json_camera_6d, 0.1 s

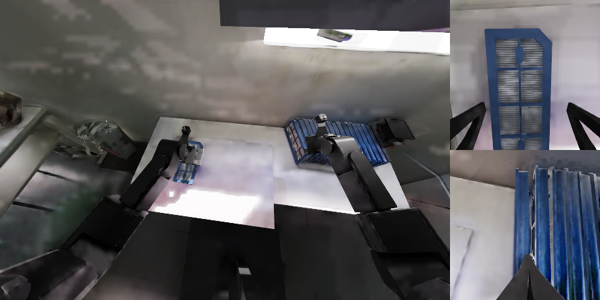R 353 -34 613, -1 -13 99, 100 -10 0, 0. L -155 30 621, 10 19 98, 98 14 -12, 98. Base. Camera 634, -3 -47 -88
{"right": {"position": [0.353, -0.034, 0.613], "rotation": [-0.098, -0.987, -0.131, 0.995, -0.099, 0.001], "gripper": 0.000}, "left": {"position": [-0.155, 0.030, 0.621], "rotation": [0.160, -0.971, 0.177, 0.982, 0.140, -0.125], "gripper": 0.098}, "base": [0.000, 0.000, 0.000]}

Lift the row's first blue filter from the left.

{"right": {"position": [0.349, -0.017, 0.616], "rotation": [-0.092, -0.990, -0.106, 0.995, -0.094, 0.011], "gripper": 0.000}, "left": {"position": [-0.161, 0.025, 0.620], "rotation": [0.151, -0.974, 0.168, 0.985, 0.134, -0.110], "gripper": 0.100}, "base": [0.000, 0.000, 0.000]}
